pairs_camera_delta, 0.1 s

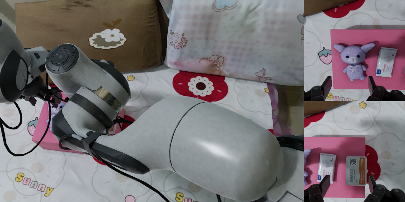R -165 26 840, 3 30 95, 99 11 -6, 74. L -343 9 849, 0 46 89, 99 11 -6, 70. Camera 990, 0 -46 -89

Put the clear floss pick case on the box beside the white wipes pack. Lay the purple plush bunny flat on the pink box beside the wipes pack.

R: position x=+0 y=+0 z=+0 grip=+1 | L: position x=+0 y=+0 z=+0 grip=-1
